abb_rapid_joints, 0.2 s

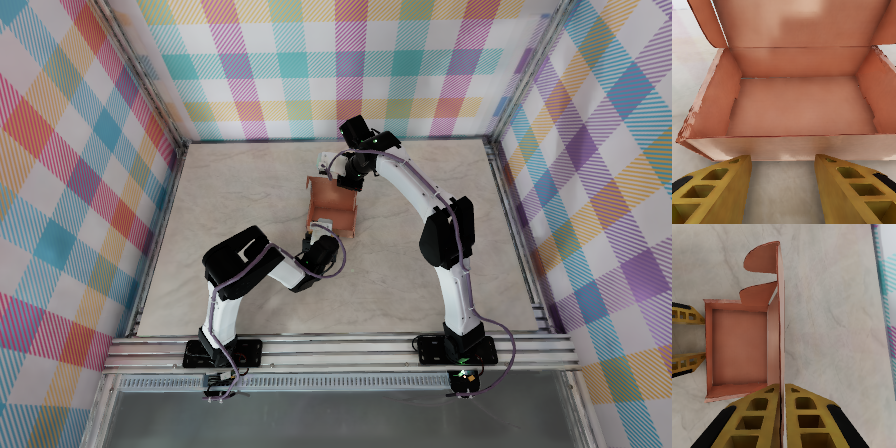R joints 31 125 122 -61 -10 -52, 440 -14 174, 29 37 -88, 96 -15 25, 1. L joints -50 115 40 39 -35 -22, 346 44 17, 86 -13 -49, -16 -99 -2, 45. Camera -162 0 963, 50 0 -86, -1 -100 -1
T_ROB_R: MoveAbsJ [30.8,124.6,121.9,-60.5,-9.7,-51.7], vmax, fine, tool0;
T_ROB_R: g_MoveTo 0.8;
T_ROB_L: MoveAbsJ [-49.7,114.9,40.1,38.8,-35.1,-22.1], vmax, fine, tool0;
T_ROB_L: g_MoveTo 45.4;

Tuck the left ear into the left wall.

T_ROB_R: MoveAbsJ [33.3,118.4,110.6,-52.4,-5.6,-50.4], vmax, fine, tool0;
T_ROB_R: g_MoveTo 0.0;
T_ROB_L: g_MoveTo 46.3;
